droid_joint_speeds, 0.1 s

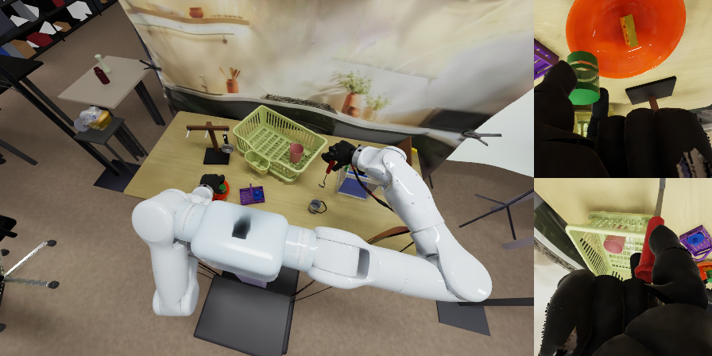R joints -73 -6 76 -122 -15 -25 30, 392 -223 337, -19 33 -93, -87 -50 0, 15, tips 19 -127 204, 13 -160 187, -4 -126 111, 10 -126 101, 20 -115 89. L joints 133 -99 -101 -135 100 -11 -25, 297 250 110, 21 -44 -87, 90 44 0, 30, tips 9 135 198, 16 171 189, -1 135 104, 16 126 89, 28 121 85. Camera -138 -92 1042, 50 12 -86, 24 -97 0

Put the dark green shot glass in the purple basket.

[0.00, 0.00, 0.00, 0.00, 0.00, 0.00, 0.00, 1.00, 0.000, 0.000, 0.000, 0.000, 0.000, 0.000, 0.000, 0.000, 0.000, 0.000, 0.000, 0.000, 0.000, 0.000, 0.000, -0.01, -0.18, 0.46, 0.11, 0.47, 0.34, 0.09, 1.00, 0.000, 0.000, 0.000, 0.000, 0.000, 0.000, 0.000, 0.000, 0.000, 0.000, 0.000, 0.000, 0.000, 0.000, 0.000]
